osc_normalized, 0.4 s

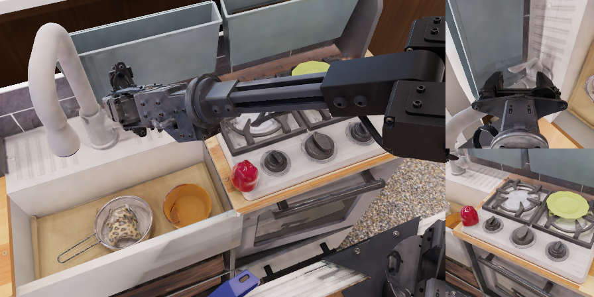R 373 252 100, 75 15 -64, -65 1 -76, 55. Camera -10 258 501, 52 -21 -83, -38 -93 0

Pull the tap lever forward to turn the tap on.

[0.099, 0.013, -0.049, 0.016, -0.013, -0.008, -1.00]
